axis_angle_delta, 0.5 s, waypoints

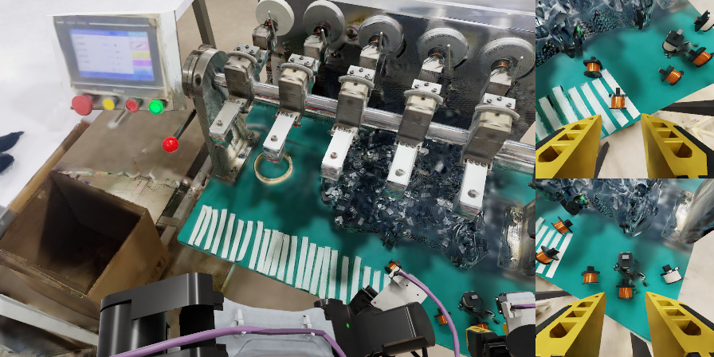R 176 -207 51, 63 16 -76, 26 -96 2, 44. L 184 -42 36, 50 -38 -78, -59 -81 1, 43. Camera -1 81 754, 50 18 -85, 19 -98 -9

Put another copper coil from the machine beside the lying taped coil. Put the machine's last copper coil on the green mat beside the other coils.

right position: -0.6 0.0 3.2; rotation: 0.33 0.89 0.32 1.5; gripper: 4.4
left position: -2.0 2.5 2.8; rotation: 0.78 -0.20 0.60 1.6; gripper: 4.4
